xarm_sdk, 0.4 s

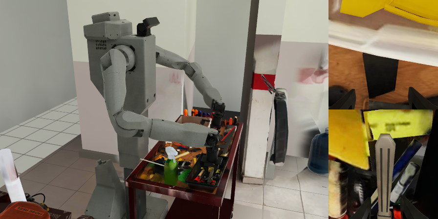R 598 -320 53, 0 2 -100, 100 1 0, 31. L 523 164 47, -12 -3 -99, -16 99 -1, 55. Base. Head 0 58. Camera 813 -1666 903, -31 89 -34, 94 33 0
right.set_servo_cartesian([597.8, -320.2, 53.4, 179.9, -1.4, 90.8])
right.set_gripper_position(294)
left.set_servo_cartesian([522.8, 164.0, 47.3, -179.4, -6.8, -170.9])
left.set_gripper_position(522)
base.move(0.0, 0.0, 0.0)
head.move(0.0, 57.8)

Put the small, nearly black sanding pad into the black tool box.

right.set_servo_cartesian([594.8, -316.3, 99.3, 180.3, -1.4, 91.2])
right.set_gripper_position(303)
left.set_servo_cartesian([518.8, 161.6, 20.9, -179.4, -7.0, -170.8])
left.set_gripper_position(527)
